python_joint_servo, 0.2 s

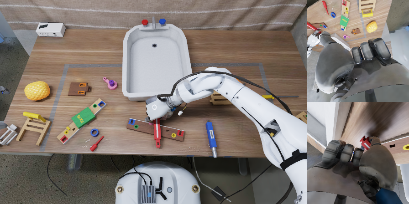R joints 6 -30 -74 -69 -77 61 -11, 498 1 26, 26 0 -97, 1 -100 0, 26, tips -48 -144 233, -46 -179 233, -20 -142 134, 1 -143 131, 21 -149 123. L joints 113 61 -74 -114 -9 -5 -49, 398 448 329, 4 -30 -95, 96 27 -5, 95, tips -77 115 218, -82 228 216, -32 149 122, -11 151 120, 9 156 112. Camera 158 9 845, 46 1 -89, -1 -100 -1
right.servo_j([0.106, -0.531, -1.287, -1.201, -1.349, 1.073, -0.196])
right.gripper.move(0.026)
right.move_thumb(-0.048, -0.144, 0.233)
right.move_index(-0.046, -0.179, 0.233)
right.move_middle(-0.020, -0.142, 0.134)
right.move_ring(0.001, -0.143, 0.131)
right.move_little(0.021, -0.149, 0.123)
left.servo_j([1.969, 1.057, -1.287, -1.989, -0.156, -0.084, -0.860])
left.gripper.move(0.095)
left.move_thumb(-0.077, 0.115, 0.218)
left.move_index(-0.082, 0.228, 0.216)
left.move_middle(-0.032, 0.149, 0.122)
left.move_ring(-0.011, 0.151, 0.120)
left.move_little(0.009, 0.156, 0.112)

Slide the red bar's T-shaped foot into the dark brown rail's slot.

right.servo_j([0.103, -0.534, -1.285, -1.202, -1.345, 1.074, -0.193])
right.gripper.move(0.000)
right.move_index(-0.046, -0.178, 0.233)
